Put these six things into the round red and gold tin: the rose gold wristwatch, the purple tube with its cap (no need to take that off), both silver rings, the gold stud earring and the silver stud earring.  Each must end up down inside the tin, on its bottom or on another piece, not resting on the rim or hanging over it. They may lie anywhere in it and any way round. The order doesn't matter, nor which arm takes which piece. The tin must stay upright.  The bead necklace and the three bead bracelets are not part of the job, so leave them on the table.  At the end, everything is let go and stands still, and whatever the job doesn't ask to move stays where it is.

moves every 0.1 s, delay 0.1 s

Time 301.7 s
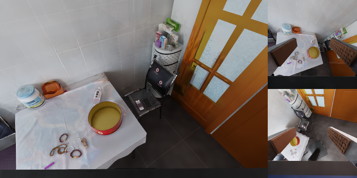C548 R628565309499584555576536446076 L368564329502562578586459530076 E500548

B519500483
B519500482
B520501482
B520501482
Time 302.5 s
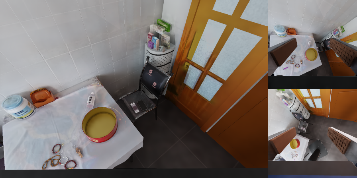C549 R629566307500584555575536445076 L370565331504562578586459529076 E500548

B519500482
B520501482
B520501482
B520501483
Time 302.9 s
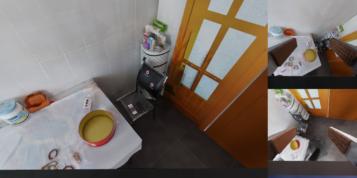C549 R628564310500584555575536445076 L369563334504562578586459529076 E500548

B519501483
B519500482
B519500482
B519500482
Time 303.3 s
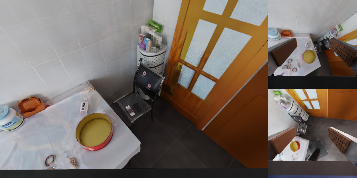C549 R629567308500584555576536446076 L369566329503562578586459530076 E500548

B515500487
B510501492
B505501496
hold
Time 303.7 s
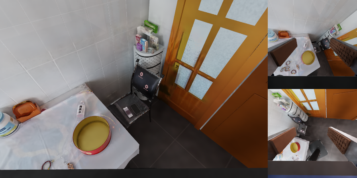C549 R628565308500584555576536446076 L369564328502562578586459530076 E500548

hold
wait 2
L499500500
L495499501500498500500
L491498503499496501500
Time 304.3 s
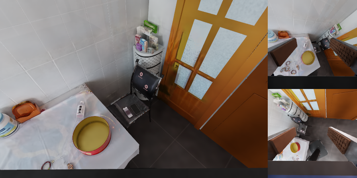C549 R626567308499584555576536446076 L366566327502562578586459531076 E500548

L486498504498495501500
L481498504498494501500
L478496506498493502500
L476495508497492503500
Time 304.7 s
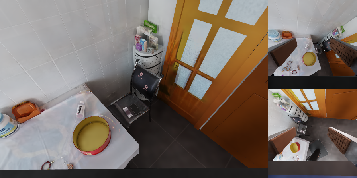C549 R626567308499584555576536446076 L359565330494564577583461539076 E500548

L474495509497490503500
L473495511497490504500
L472495514497491504500
L474495517497491505500
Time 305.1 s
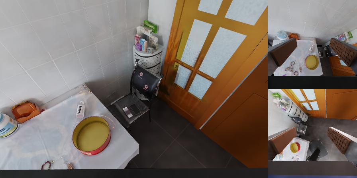C549 R626567308499584555576536446076 L347562335480566572578466552076 E500548

L476496519497491505500
L478499522496492506500
L481502527496493506500
L485507531496494506500
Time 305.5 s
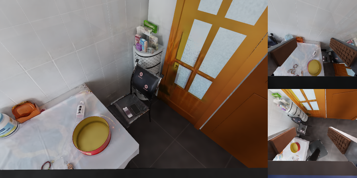C549 R626567308499584555576536446076 L338561345467567567573474563076 E500548

L489515533496496505500
L494523536495497505500
L498533537494498504500
L502544537494499503500
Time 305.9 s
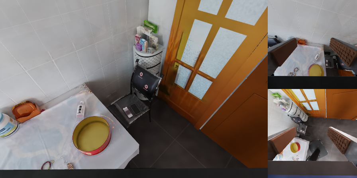C549 R626567308499584555576536446076 L335569361459568561571482568076 E500548

L505555534493499501500
L509566529492501500500
L513576522492501498500
L514588513491500497500
